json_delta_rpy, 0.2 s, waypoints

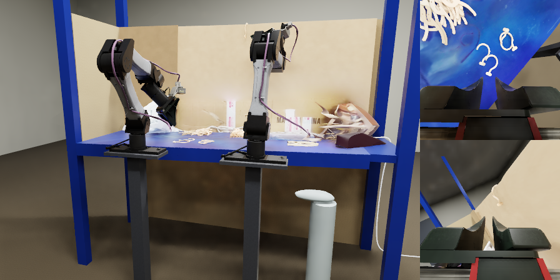R 478 -146 473, 58 53 62, 81 -30 -50, 18. L 199 165 89, 42 -54 -73, -70 -71 13, 30. Camera -1009 -361 268, 94 28 -19, 28 -96 0

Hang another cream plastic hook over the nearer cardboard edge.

{"right": {"rotation": {"roll": 0.0, "pitch": 0.1, "yaw": 0.0}, "grip": 0.21}, "left": {"position": {"x": -4.3, "y": -5.1, "z": -7.1}, "rotation": {"roll": -0.9, "pitch": -5.3, "yaw": -16.9}}}
